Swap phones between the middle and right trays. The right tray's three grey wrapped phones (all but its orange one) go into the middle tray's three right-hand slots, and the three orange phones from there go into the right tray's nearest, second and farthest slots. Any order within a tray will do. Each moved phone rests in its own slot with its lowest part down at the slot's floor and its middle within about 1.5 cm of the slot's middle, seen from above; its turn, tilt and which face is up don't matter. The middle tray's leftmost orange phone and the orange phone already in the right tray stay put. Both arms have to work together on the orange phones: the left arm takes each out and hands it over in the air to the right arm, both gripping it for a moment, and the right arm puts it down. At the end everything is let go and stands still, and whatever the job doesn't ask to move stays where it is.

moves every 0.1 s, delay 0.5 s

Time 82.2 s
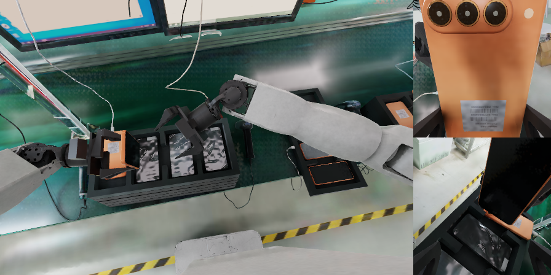C563 R471623312417542464447460575089e614613286 L452623306599510506504523403075e358569214 E491563

R515495493488509509500e516510468 L521501501498498496490e505516502
R511496495491507507500e512509474 L517503498498499497490
R510489497490509510500e512508472 L515503496
R509494492488509510500 L511502497499501499490
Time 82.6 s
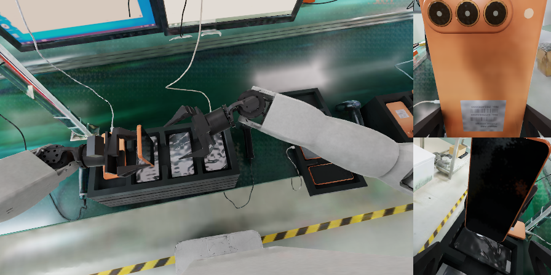C563 R475620306408524469462466586089e622618274 L461624302599505512511520403075e361575209 E491563

R504497492490508508500 L507500499
R497498493494505505500 L504499500
R494498495497502502500 L503499499
R494497498 L502500499
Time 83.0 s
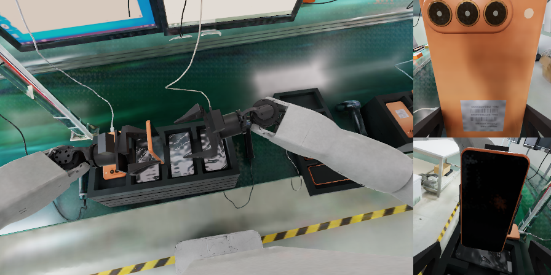C563 R479616306403510478476474594089e627621265 L467624303599502515514518403075e362578210 E491563

R496498499 L502500499
L502499499
L502499499
hold
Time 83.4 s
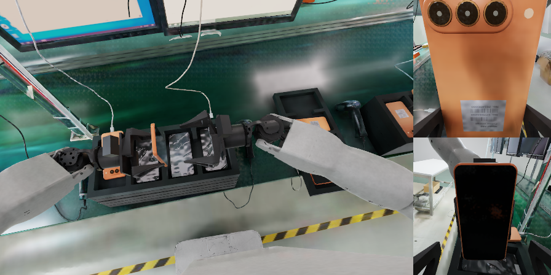C563 R480616303401501485485483597089e629623258 L468624303599501515514517402075e362579210 E491563

hold
hold
hold
hold
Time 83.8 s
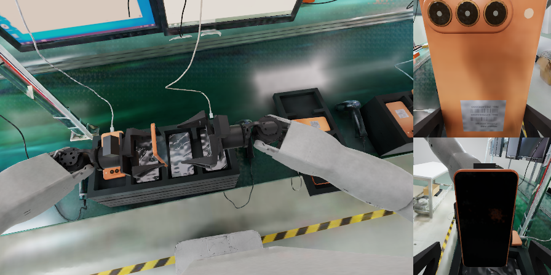C563 R479616302401500485485483597089e628624258 L468624303599501515514517402075e362579210 E491563

R497501500
R494502499500500501500
R485503497
R478505497500500502500
R475503496
R476500496
R483499498
R489499499
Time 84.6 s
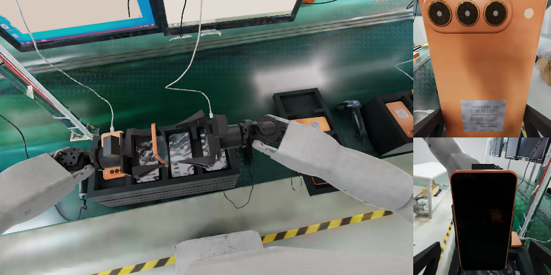C563 R477616302401499485486483598089e625626258 L468624303599501514514517402075e362579210 E491563

R495501500
R499502500
R500503501
R500502500
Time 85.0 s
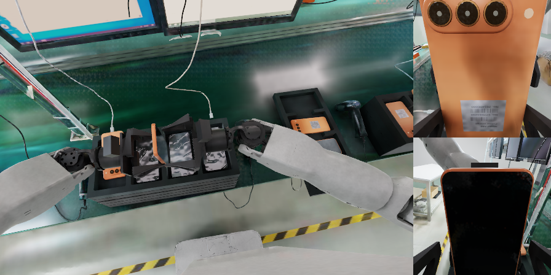C563 R468616301401497485486483598089e619629259 L468624303599501514514517402075e362579210 E491563

R501502500
R501502500
hold
R500501500499500500460
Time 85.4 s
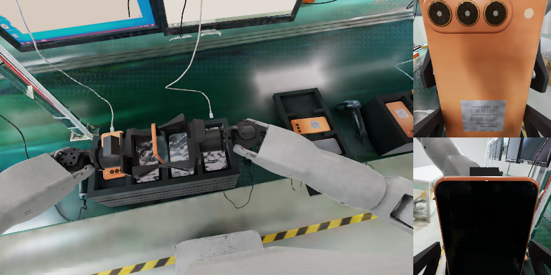C563 R466616301401497485486483597089e617630260 L468624303599501514514517402075e362579210 E491563

R500501500499500500460
R500501500500500500460
R500501500500500500460
R500501500500500500460
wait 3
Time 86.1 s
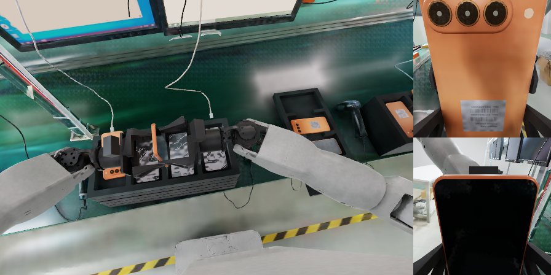C563 R466616301401497485486483598075e617630260 L468624303599501514514517402075e362579210 E491563

hold
L500500500500500500516
L500500500500500500516
L500500500500500500515
R501497499 L499502500
R503495499 L494502499
R505495500 L490502499
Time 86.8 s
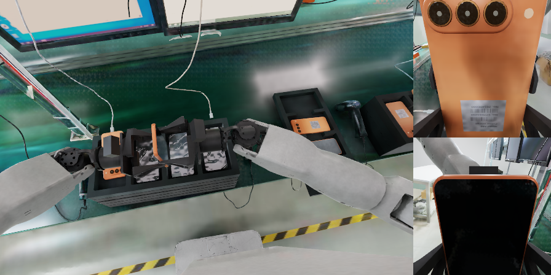C563 R466616301401497485486483598075e617630260 L468624303599501514514517402075e362579210 E491563

R514497502 L481501497
R523498503 L473502496
R527499505 L469503491
R525502505500500499490 L471503488
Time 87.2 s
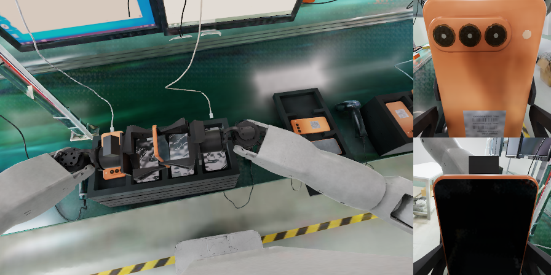C563 R467618301401499486486484598075e618630260 L469624303599500515514517402089e362579210 E491563

R525503506500500496490 L474503479
R527502508501500494490 L474504473
R537505514501501490490 L473504470
R547509519501502487490 L473504469
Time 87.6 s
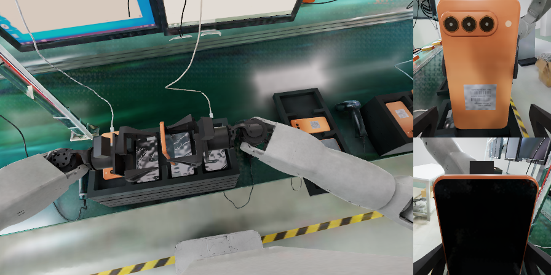C563 R474617303401498486486483598075e622627259 L461623301599499514514518403089e361576207 E491563

R558510526502502484490e538466496 L474504468
R563510527502502483490e538463496 L473503469
R564512527501502483490 L473503469
R565514524501502482490 L473503469
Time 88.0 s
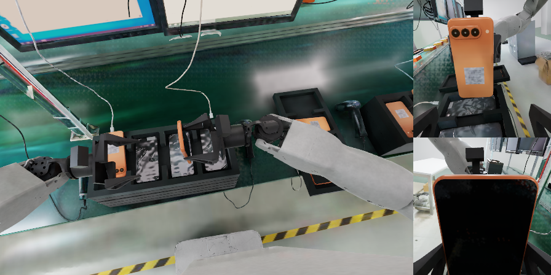C563 R484619305401506485484485598075e632620257 L451622294599499514514519403089e359568200 E491563

R566514527501502481490 L474503469
R566510531503503482490 L473503470
R566511532502502481490 L481503479
R541508521501502488490 L488503487
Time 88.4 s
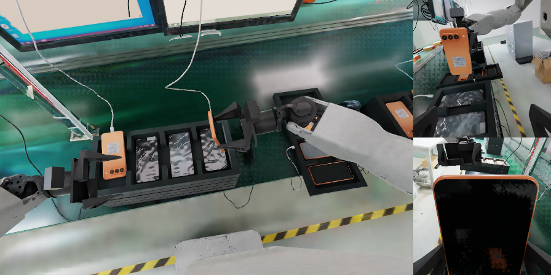C563 R508624315405528487483486598075e646607256 L442622282599500514514519403089e357559192 E491563

R515501511501501496490e503497498 L493502492
R497498500e498505499 L493501491
R521505509500500494490 L492498496
R523508509500501493490 L487496492
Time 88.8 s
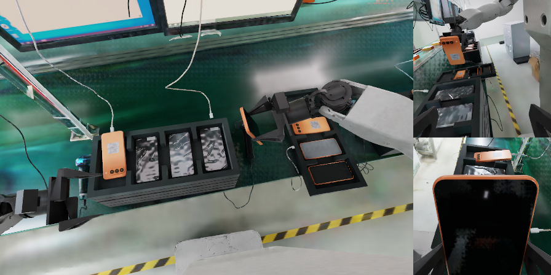C563 R533630324415551489481490598075e656594255 L433623271599500514514518403089e357551187 E491563

R538515523501502488490 L484496489
R546517535502503485490 L482497486e505502475
R550524544502503483490 L485497488e505502478
R547527548502503483490 L487497492e504502481
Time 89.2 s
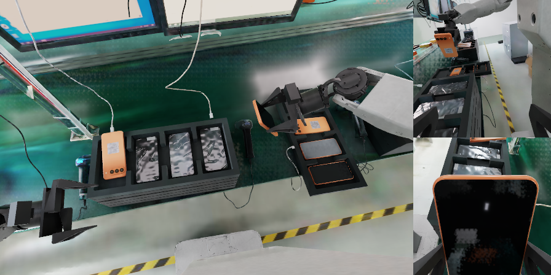C563 R538630327418556490481490598075e658589255 L432624268599500514514516402089e358549184 E491563

R541530549501502484490 L489497494e504502485
R535531550501502485490 L491498496e503502488
R533531550502502485490 L493498499e502501492
R533530550502503485490 L495497501
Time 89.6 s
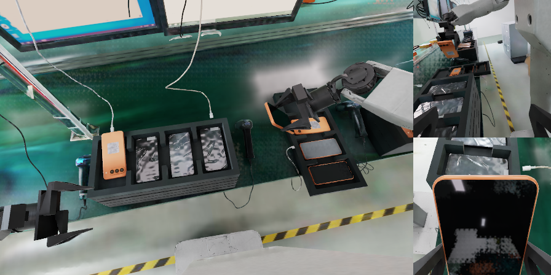C563 R556639338431572492481493598075e658587257 L430624266599500514513516402089e358550181 E491563

R534529551502502485490e472517528 L497499501
R534529552502502485490e469516530
R531531549502502486490 L498501499
R530530547501501486490
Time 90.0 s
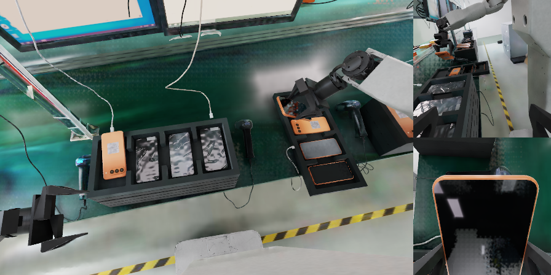C563 R574655356450587494482497598075e652591265 L428624264599500514514517402089e359550178 E491563

R527525542501501488490
R522519540502501489490
R514516530502501493490
R511516523501501495490
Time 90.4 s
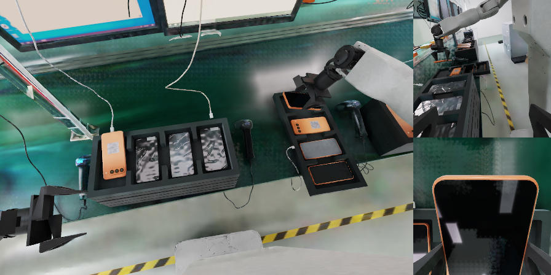C563 R589669374471596497484498599075e641596276 L427624264599500514514517402089e359550178 E491563

R506517512
R503519507501500498490
R500518503
R500517502
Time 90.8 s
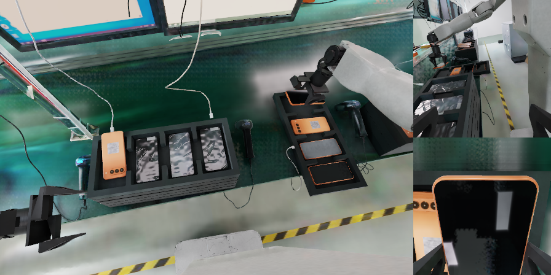C563 R599680388487599498485500599075e630599285 L427624264599500514514517402089e359550177 E491563

R502512500
R501507500
R500503501
hold
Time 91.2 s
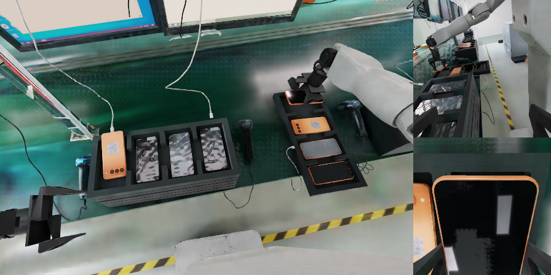C563 R601686391489599498485500599075e624601289 L427624264599500514514517402089e359550177 E491563

hold
R502499501
R502499501
hold
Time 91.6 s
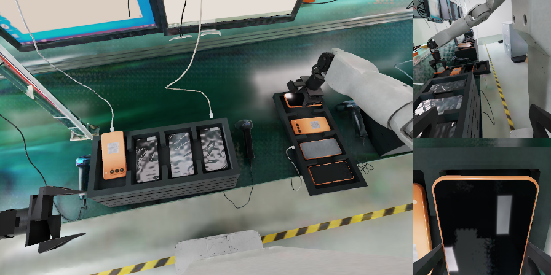C563 R601690391489599498485500599075e622602289 L427624264599500514514517402089e359550177 E491563

hold
R498502500
R496504499500499501490
R500509499
R505513499
R507516499
R507516499
R504516499500501495490
R500516499501500492490
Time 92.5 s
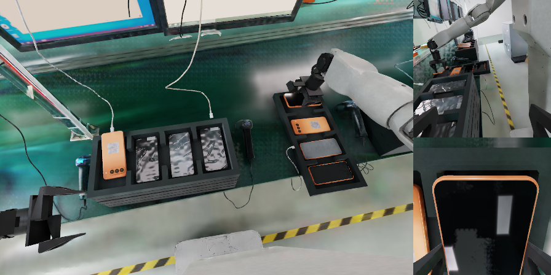C563 R601691391488599499484499599075e621603290 L427624264599500514514517402089e359550177 E491563

R498511500501500493490
R498507500501501495490
R500502501501501497490
hold
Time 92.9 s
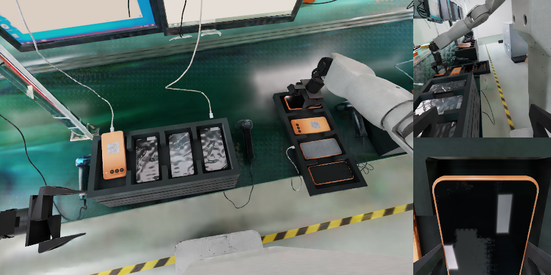C563 R604697391490599499484500599075e619604291 L427624264599500514514517402089e359550177 E491563

hold
R502500500
R502500500
hold
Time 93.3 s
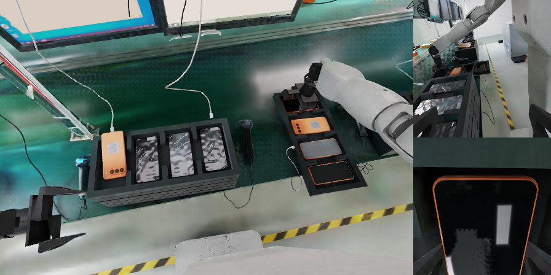C563 R602700391498600500483500599075e616605291 L427624264599500514514517402089e359550177 E491563

hold
hold
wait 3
R500499500500500500514
R500500500500500500509
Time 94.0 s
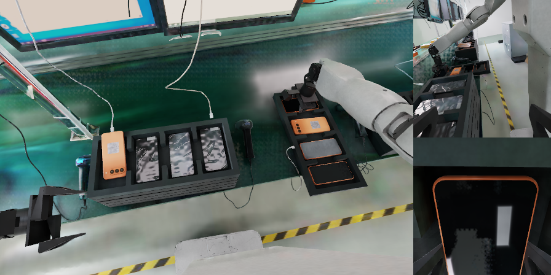C563 R602700391498600500484500599075e616606291 L427624264599500514514517402089e359550177 E491563

R500500500500500500508
hold
R499497499
R499493499
R500478499
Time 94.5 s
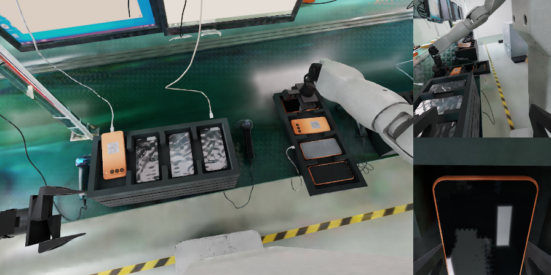C563 R602700391498600500484500599079e616605291 L427624264599500514514517402089e359550177 E491563

R501465499
R503461499
R505464497
R505471487
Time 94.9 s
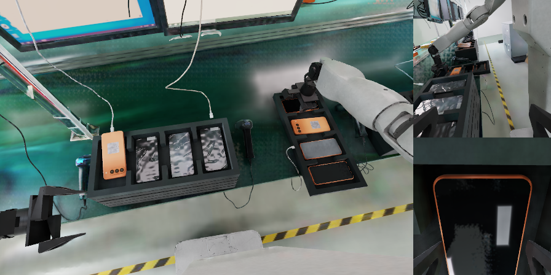C563 R602699391498600500484499599083e618604291 L427624264599500514514517402089e359550177 E491563

R505475478
R507473471
R510475464
R510479467
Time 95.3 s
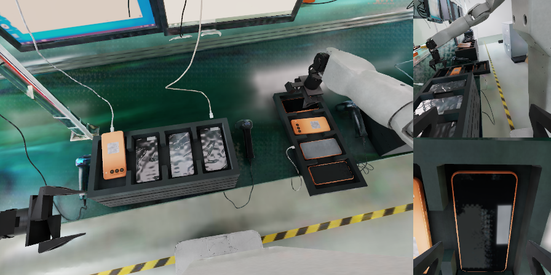C563 R602685391498600501484499599083e626600288 L427624264599500514514517402089e359550177 E491563

R508482473
R505488484
R502496490
R499501495
